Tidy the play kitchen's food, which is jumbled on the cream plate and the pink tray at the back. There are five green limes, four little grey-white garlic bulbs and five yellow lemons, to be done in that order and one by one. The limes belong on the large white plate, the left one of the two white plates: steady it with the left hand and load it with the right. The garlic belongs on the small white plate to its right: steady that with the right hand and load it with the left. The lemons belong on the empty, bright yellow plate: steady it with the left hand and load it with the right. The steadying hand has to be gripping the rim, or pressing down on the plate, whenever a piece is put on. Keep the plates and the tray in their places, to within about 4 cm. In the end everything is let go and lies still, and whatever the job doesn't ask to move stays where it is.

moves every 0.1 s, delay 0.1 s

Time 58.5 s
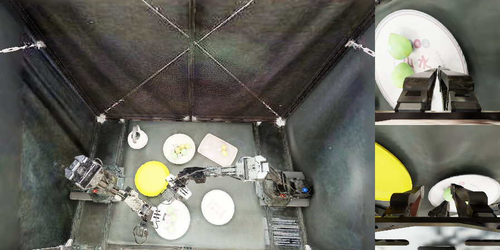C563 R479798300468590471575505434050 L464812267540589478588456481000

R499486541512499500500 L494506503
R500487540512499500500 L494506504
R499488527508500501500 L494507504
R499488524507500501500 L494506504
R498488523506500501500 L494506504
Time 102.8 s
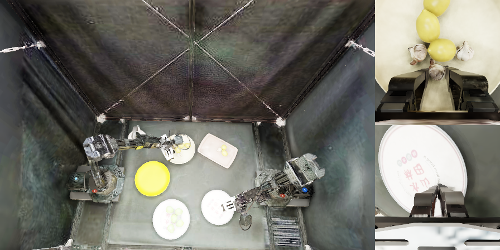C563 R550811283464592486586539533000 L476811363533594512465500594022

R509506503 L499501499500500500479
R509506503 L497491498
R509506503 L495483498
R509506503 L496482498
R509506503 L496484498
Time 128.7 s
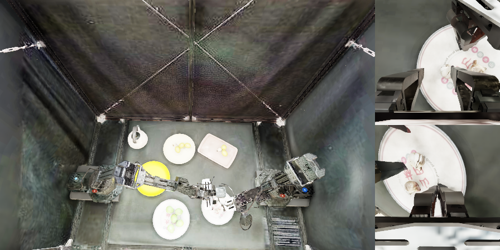C563 R550811283464592485586539533000 L537802299556583503496499600040

R508506502501500497500 L495491539499501500500
R509506503501500496500 L495493537499502500500
R508506503501500497500 L495493536
R508506502501500497500 L495494537499502499500
R508506502501500497500 L495494537
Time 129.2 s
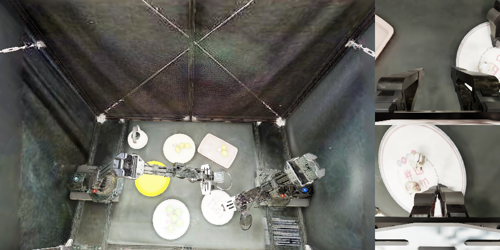C563 R550811283464592485586539533000 L536801317555583501500499600040

R508506502500501497500 L495494537498502499510
R508506502500501497500 L496493537498502499510
R508506502501500497500 L495494538498501499506
R508506502501500497500 L496493537498501499500
R508506502501500497500 L497494536499501499500
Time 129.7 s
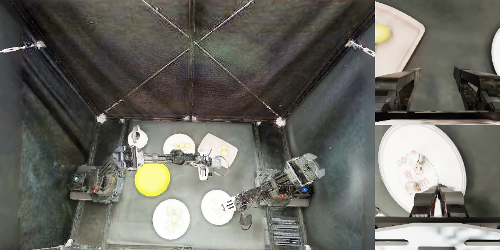C563 R550811283464592485586539533000 L534801334556583498505499600049

R509506502501500497500 L498494536499502499500
R508506502501500497500 L499496535
R508506503501500497500 L498499536498502500500
R509506502501500496500 L498500534
R508506502501500497500 L498499529
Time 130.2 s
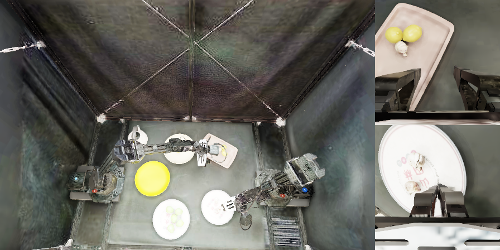C563 R550811283464592485586539533000 L533799349557582496508499600049

R508506502501500497500 L498500523499501500500
R508506502501501497500 L500499512
R507505502501501497500 L501499509
R508506502501500497500 L501500508
R508506502501500497500 L500500508
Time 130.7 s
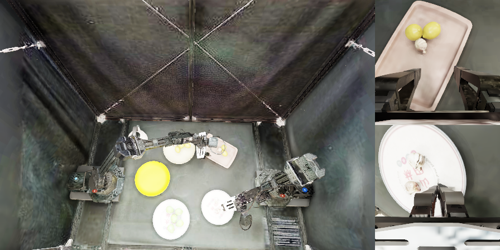C563 R550811283463592485586539533000 L532799359557582495510499600049

R508506502501500497500 L499500509
R508506502501500497500 L499500508
R508506502501500497500 L500500507499501500500
R508506502501500497500 L500500506
R508506502501500497500 L500500506
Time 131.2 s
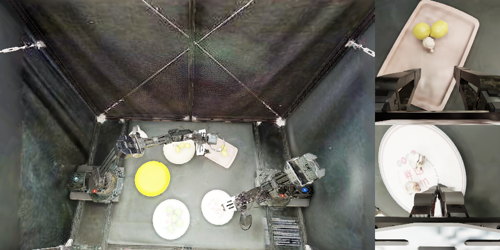C563 R550811283463592485586539533000 L532799363556582494511500599049

R508506502501500497500 L500500503
R508506502501500497500
R508506502501500497500
R508506502501500497500
R508506502501500497500
R508506502501500497500 L501499498
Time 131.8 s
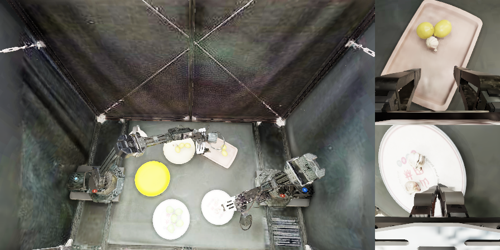C563 R550811283463592485586539533000 L532799364557582494510500599049

R509506502501500496500
R508506502501500497500
R508506502501500497500
R508506502500500497500
R509506502501500496500
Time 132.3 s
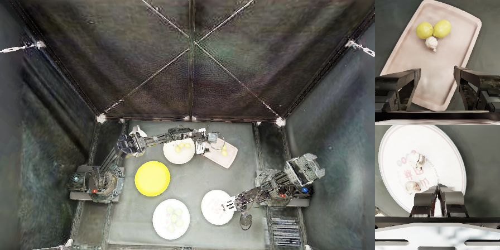C563 R550811283464592485586539533000 L532799364557582494510501599049

R509506502501501496500
R509506503501501496500
R508506503501500497500
R508506502501500497500
R508506502501500497500
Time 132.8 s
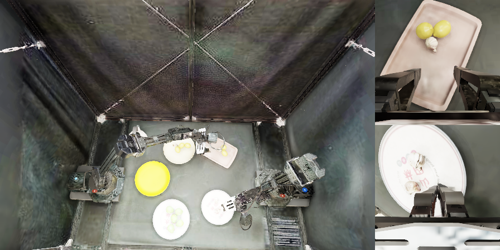C563 R550811283464592485586539533000 L532799364557582494510501599049

R508506502501500497500
R508506502501500497500
R508506503501501497500
R508506503501501496500
R509506502501500496500
R508506502501500497500
R508506502501500497500
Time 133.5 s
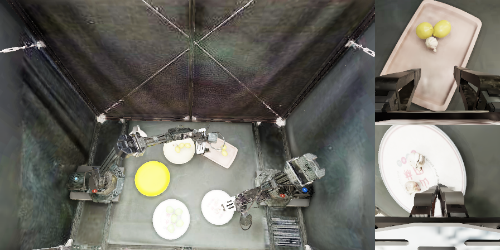C563 R550811283464592485586539533000 L532799364557582494510500599049

R508506502501500497500
R508506502501500497500 L511504502
R508506502501500497500 L522508504
R508506502501500497500 L529514503
R508506502501501497500 L531517501
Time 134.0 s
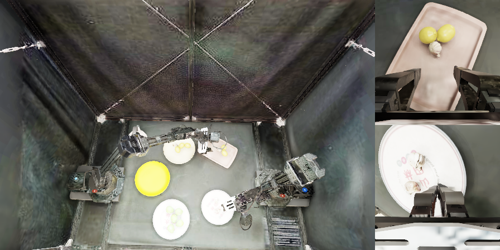C563 R550811283464592485586539533000 L538801366557582494510500600049

R508506502501501497500 L527520498
R508506502501500497500 L523522495
R508506502501500497500 L518520495
R508506502501500497500 L515517496
R508506502501499497500 L509509497
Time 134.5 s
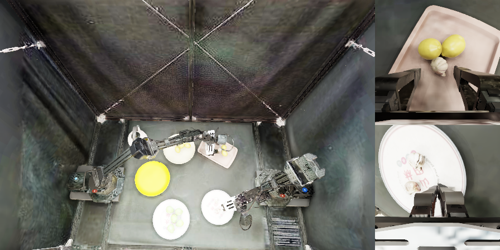C563 R550811283464592486586539533000 L547811366556582494510500599049

R508506502501500497500 L504503497
R509506502501500496500 L501500497
R508506502500501497500 L501500497
R508506502501500497500 L501500497
R508506502501500497500 L501501496
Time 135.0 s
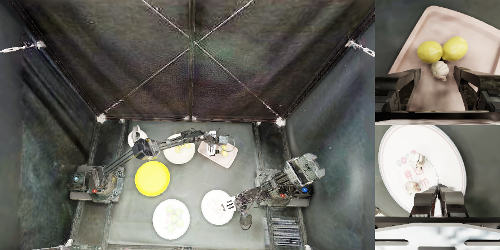C563 R550811283464592485586539533000 L548812366557582494510500599049

R508506502501500497500 L500501496
R508506502501500497500 L500499498
R508506502501500497500 L500499498500500501460
R508506502501500497500 L500500497500500501460
R508506502501500497500 L501501497500501501464
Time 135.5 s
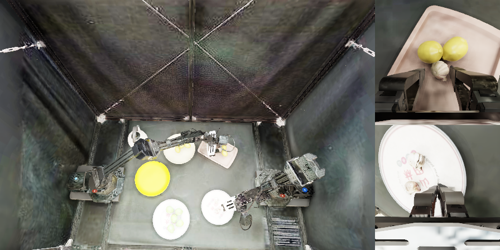C563 R550811283464592485586539533000 L548812366556583494510500599024

R508506502501500497500 L501500499500501500477
R508506502501500497500 L500500501500500500478
R508506502501500497500 L499501502500500500478
R508506502501501497500 L498491500
R508506502501501497500 L495481500
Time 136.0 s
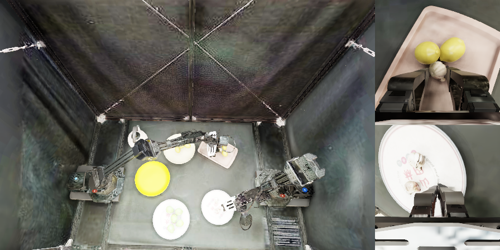C563 R550811283464592485586539533000 L548812365556583494511500599024

R508506502501500497500 L492469499
R508506502501500497500 L491455499
R508506502501500497500 L494461502
R508506502501499497500 L497476502
R508506502500500497500 L498488502
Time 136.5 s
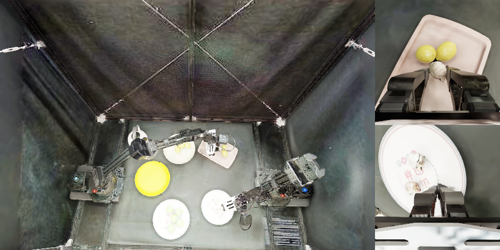C563 R550811283463592486586539533000 L546803364555583493512501599024

R508506502500500497500 L498491502
R508506502501501497500 L498490503
R509506502501501497500 L498489503
R509506502501500497500 L499491503
R508506502501499497500 L499495502
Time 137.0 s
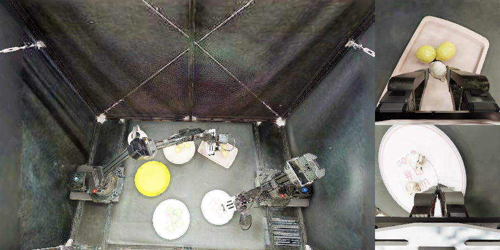C563 R550811283463592485586539532000 L545801364556583493512501599024

R508506502501500497500 L499499502
R508506502501500497500 L499499502
R508506502501500497500
R508506502501500497500 L500500502
R509506502501500497500
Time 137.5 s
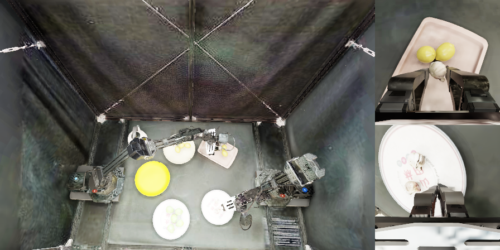C563 R550811283463592485586539533000 L545801364556583493511501599024

R508506502501500497500
R508506502501500496500 L500499502
R508506503501500497500
R508506502501500497500
R509506502501500496500
R508506502501501497500
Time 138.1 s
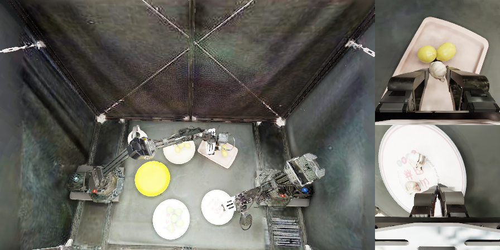C563 R550811283464592485586539533000 L545800364556583493511501599024

R508506502501501497500
R508506502501500497500
R508506502501500497500
R508506502501500497500
R508506502501500497500 L498498487
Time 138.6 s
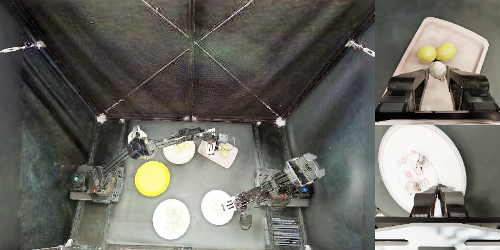C563 R550811283463592485586539533000 L545800364556583493511501599024

R508506502501500497500 L495496474
R509506502501500496500 L494496463500499500490
R508506502501500497500 L496497453
R509506503501500496500 L495500452
R508506502501500497500 L494500455
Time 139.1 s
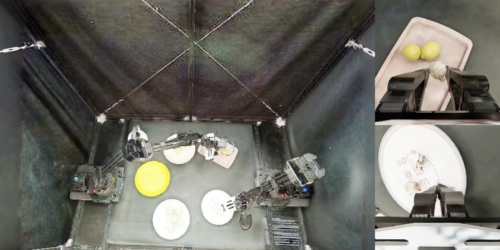C563 R550811283464592485586539533000 L543799352556582495509501600024

R508506502501500497500 L492500458500500501490
R509506502501501496500 L491501459
R508506503501501496500 L492501458500500500490
R508506502501500497500 L492503457
R508506502501500497500 L492503456501500500490
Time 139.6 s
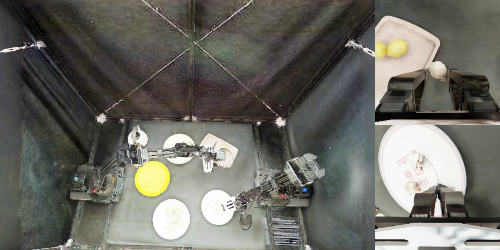C563 R550811283464592485586539533000 L540797336557582495507501600024

R508506502501500497500 L491504457
R508506502501500497500 L491505457
R508506502501500497500 L491505458501500501490
R508506502501500497500 L491505459
R508506502501500497500 L491505459
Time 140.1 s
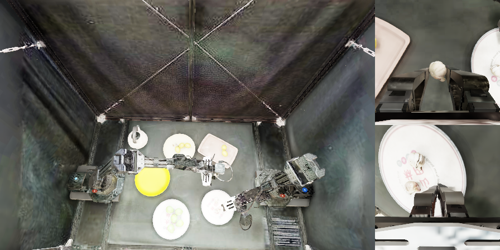C563 R550811283464592485586539533000 L538797319557582497504501600024

R508506502501500497500 L491505457501501501490
R508506502501500497500 L490506458
R508506502501500497500 L490507458
R508506502500500497500 L490506458501501501490
R508506502500500497500 L490507458
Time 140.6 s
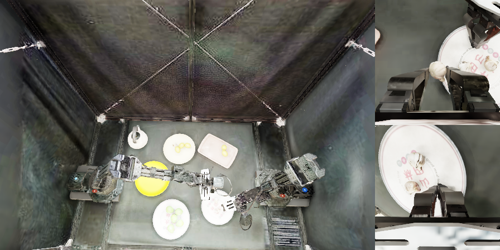C563 R550811283464592485586539534000 L535797302557582497502501600024

R508506502501501497500 L490506459
R508506502501501497500 L490508459
R508506502501500497500 L490509460502501501490
R508506503501500497500 L491514463
R508506502501500497500 L492518467
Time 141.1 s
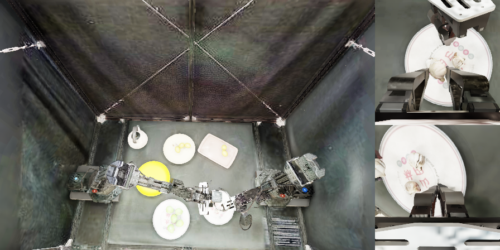C563 R550811283464592485586539533000 L532797285558582498501502600024

R508506502501500497500 L493522475502501502490
R508506502501500497500 L496526484502501502490
R509506502501500497500 L498527490502501502490
R508506503501500497500 L499525492502502502490
R509506502501500497500 L499522492
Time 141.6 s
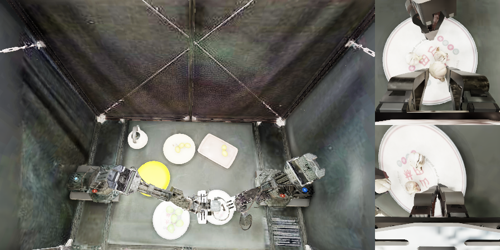C563 R550811283464592485586539533000 L531803279557582499501501600023

R508506502501500497500 L499518493
R508506502501500497500 L500517493
R508506502501500497500 L500517493
R508506502501500497500 L500518494
R508506502501500497500 L500519494
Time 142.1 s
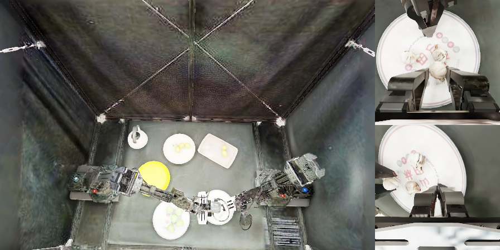C563 R550811283464592485586539533000 L532806279557582499501501600023

R508506502501500497500 L500516494
R508506502501500497500 L499513494501501501517
R509506502501500496500 L499511495501501501517
R508506502501501497500 L498511495501501501514
R509506502501500496500 L498511495
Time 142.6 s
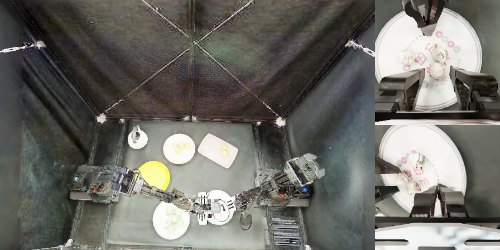C563 R550811283464592485586539533000 L532808278557582499501501600038

R508506502501500497500 L498511494
R508506502501500497500 L498508496
R509506502501500496500 L499504497
R508506502501500497500 L500502500
R508506502501500497500
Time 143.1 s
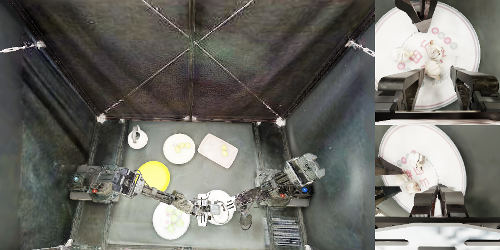C563 R550811283464592485586539533000 L532810277557582499502500600039

R508506502501501497500
R508506502501501497500
R509506502501500496500
R509506503501500496500
R508506502501500497500
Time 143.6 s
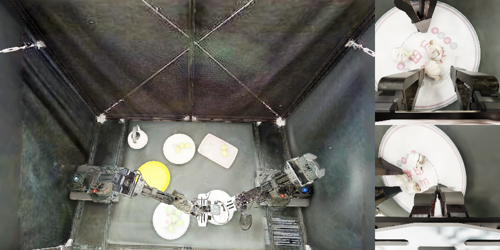C563 R550811283464592485586539533000 L532810277556583499502500600039

R508506502501500497500
R509506502501500496500
R508506502501500497500
R508506502501500497500
R508506502501501497500
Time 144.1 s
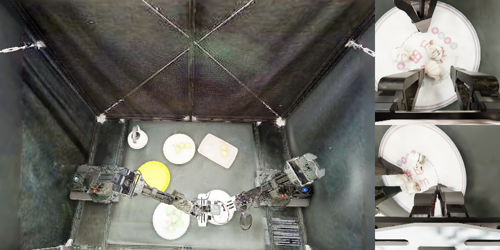C563 R550811283464592485586539533000 L532810277556583499502500600039

R508506502500501497500
R509506502501500496500
R508506502501500497500
R508506503501500497500
R508506502501500497500
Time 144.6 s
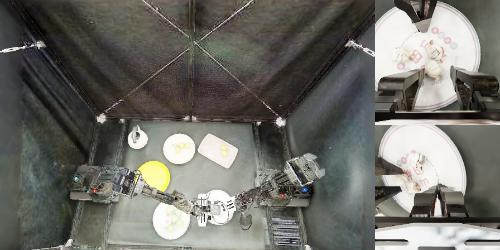C563 R550811283464592485586539533000 L532810277556583499502500600039

R508506502501500497500 L496490501
R509506502501500497500 L493481504
R508506502501501497500 L488474512500502500500
R508506502501501497500 L483472521
R508506502501500497500 L480479532500503500500
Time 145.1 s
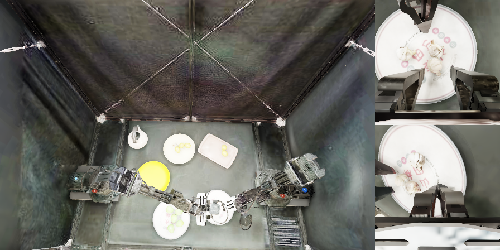C563 R550811283463592486586539533000 L528804279556583498504499600039

R508506502501500497500 L480485536499504501500
R509506502501500496500 L480490538499504501500
R508506502501499497500 L479494537499504501500
R508506502501500497500 L478497536499505501500
R508506502501500497500 L478497535499505501500
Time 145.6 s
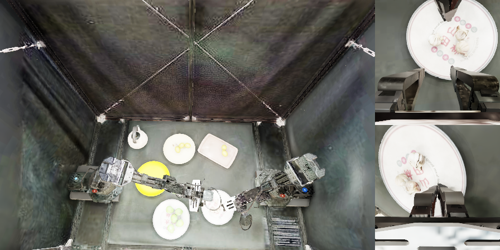C563 R550811283464592485586539533000 L520801294554584494514498599039

R508506502501500497500 L479498535499504501500
R508506502501500497500 L479498536499504501500
R508506502501500497500 L478499536499505501511
R509506502501500496500 L478499535499505502511
R509506503501500496500 L478499535498505502507
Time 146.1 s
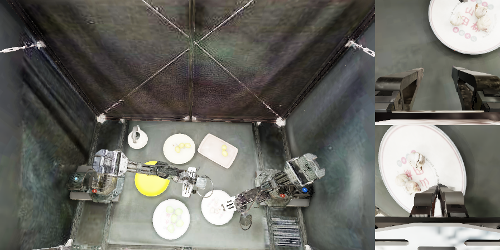C563 R550811283464592485586539533000 L512800310552585488525498597048

R508506502501500497500 L477500535499506502500
R508506502501501497500 L477501535499506502500
R509506502501501496500 L476500534499506503500
R508506502501500497500 L476501533498506503500
R508506503501500497500 L477500533499506502500
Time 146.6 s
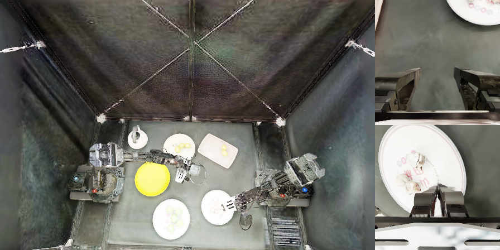C563 R550811283464592485586539533000 L504799325548586482537498593049

R509506502501500497500 L476502532499506503500
R508506502501500497500 L476501532499506503500
R508506502501500497500 L476501532498507503500
R509506502501500496500 L478500533499507502500
R509506502501500497500 L480499533499506501500
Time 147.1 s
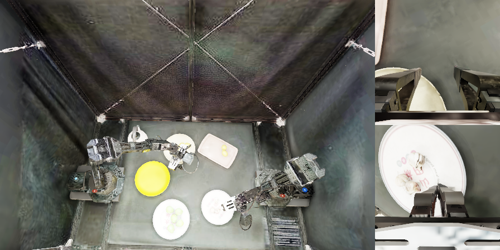C563 R550811283464592485586539533000 L494799340543587477548499588049

R508506502501500497500 L481499533499506501500
R508506502501500497500 L481501533499506502500
R508506502501500497500 L480502533499506502500
R508506502501500497500 L480503533499506502500
R508506502501500497500 L479503532499506502500
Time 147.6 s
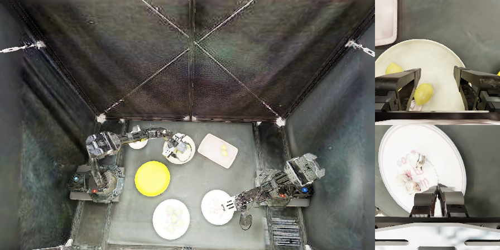C563 R550811283464592485586539533000 L486798355540588474557499582049

R508506502501500497500 L486503521499504502500
R508506502501500497500 L488503519499503502500
R508506502501500497500 L489503517499504501500
R508506502501500497500 L488502519498503501500
R508506502501500497500 L491502513
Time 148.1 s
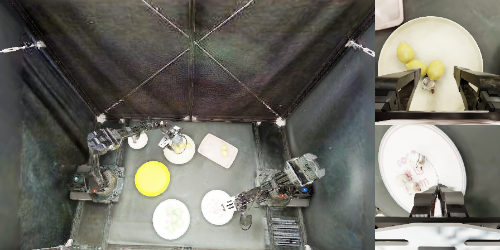C563 R550811283464592485586539533000 L481798365537589472562500578049

R508506502501500497500 L492502510498501501500
R509506502501500496500 L494503508
R508506502501500497500 L493503508499502500500
R508506502501500497500 L493503508
R508506502501500497500 L494502507
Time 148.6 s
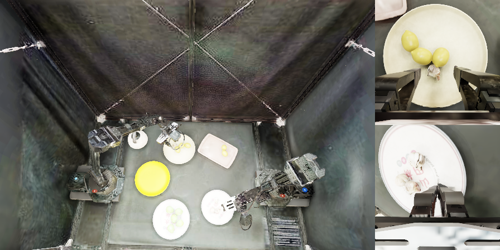C563 R550811283464592485586539533000 L478798370536589471564500577049

R508506502500500497500 L495503506498501501500
R508506502500500497500 L495502506
R508506502501501497500 L495503506
R509506502501501497500 L497502503
R508506502501500497500 L498502501
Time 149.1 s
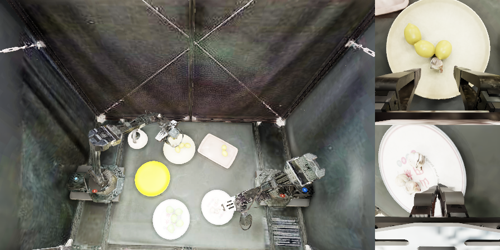C563 R550811283464592485586539532000 L476798373535589470564500577049

R508506502501500497500 L499502499
R508506502501500497500 L499503499
R509506503501500497500 L499503499
R508506502501500497500 L498502498
R509506502501500497500
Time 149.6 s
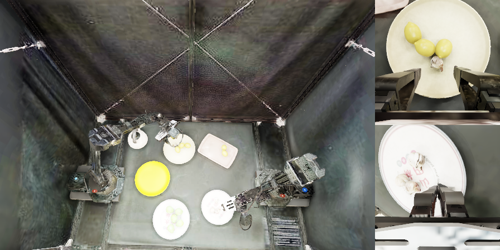C563 R550811283464592485586539533000 L476798373535589470565501576049

R508506502501500497500 L499501499
R508506502501500497500
R508506502501500497500 L500501498
R508506502501500497500 L500500499
R508506502501500496500
R508506502501500497500
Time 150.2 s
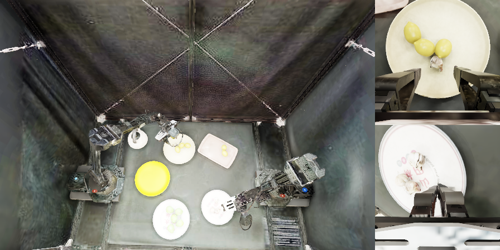C563 R550811283464592485586539533000 L476798373535588469564501577049

R508506502501500497500 L501512500500501500500
R509506503501501496500 L502522500
R508506502501501497500 L505528497
R509506502501501496500 L507528493
R508506502501500497500 L509524490
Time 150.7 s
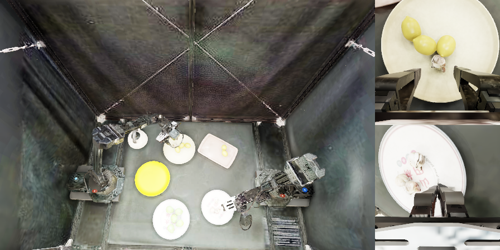C563 R550811283463592485586539533000 L477806374535588469564501577049

R509506502501500496500 L508522488
R508506502501500497500 L506513490
R508506502501500497500 L502507493
R509506502501500496500 L501503495
R509506502501500496500 L500502495
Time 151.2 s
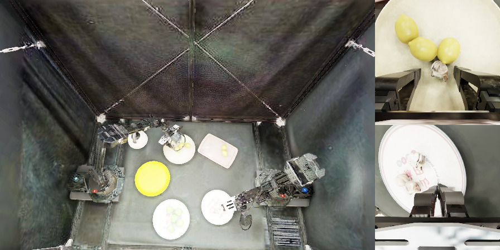C563 R550811283464592485586539533000 L479811372535588469564501576049

R508506503501500497500 L500502495
R508506502501500497500 L500502495
R508506502501500497500 L500501496
R509506502501500497500 L500501497
R509506502501500496500 L500500498501500500460
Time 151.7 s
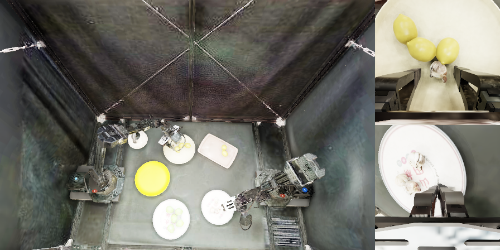C563 R550811283464592485586539533000 L479811371535588469564501576049

R508506503501500496500 L500500498501500500460
R508506502501500497500 L500501499501500500464
R508506502501501497500 L500501501501500500479
R508506502501501497500 L500500501500500500479
R508506502501500497500 L499500502500500500479
